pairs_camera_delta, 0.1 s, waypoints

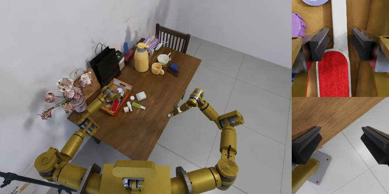R 214 149 1340, -18 31 93, 92 -29 27, 64. L -246 11 1551, 13 17 98, 95 26 -17, 38. Camera 1334, 1 -55 -83

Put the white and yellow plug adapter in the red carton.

R: position x=+0 y=+0 z=+0 rotation rx=-0.1 ry=-0.1 rz=+0.0 grip=+1 | L: position x=+1 y=-2 z=-2 rotation rx=+0.0 ry=+0.4 rz=+0.9 grip=+3
